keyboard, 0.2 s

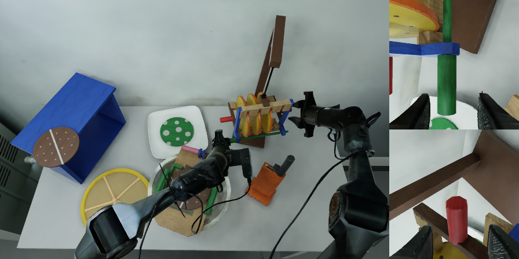R 314 728 501, -40 68 62, 9 70 -71, 39. L 87 758 387, 28 67 69, 13 68 -72, 33. Camera 944, -2 86 51, 100 2 0

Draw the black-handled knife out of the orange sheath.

R> d1 r17 s23 i2 q2 l4 L> d6 r1 s11 k3 e2 l4
